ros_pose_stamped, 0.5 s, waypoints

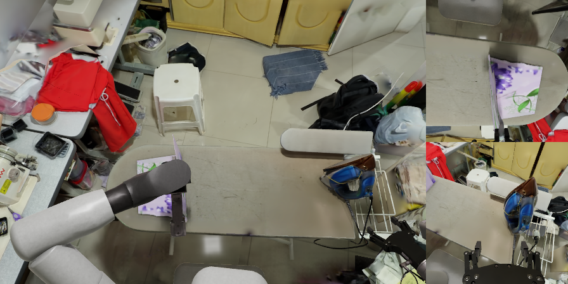R 257 -430 299, 76 31 -57, 39 -92 2, 71. L 404 165 190, 26 11 -96, -15 99 7, 9. Camera 75 35 1174, 44 1 -90, 3 -100 0
right_pose: {position: {x: 0.2567, y: -0.4301, z: 0.2988}, orientation: {x: -0.867, y: -0.182, z: -0.457, w: 0.083}}
right_gripper: {position: 0.0706}
left_pose: {position: {x: 0.4039, y: 0.1646, z: 0.1897}, orientation: {x: -0.072, y: 0.987, z: 0.044, w: 0.135}}
left_gripper: {position: 0.0088}

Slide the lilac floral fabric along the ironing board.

left_pose: {position: {x: 0.3880, y: 0.2566, z: 0.0999}, orientation: {x: -0.069, y: 0.988, z: 0.051, w: 0.129}}
left_gripper: {position: 0.0000}
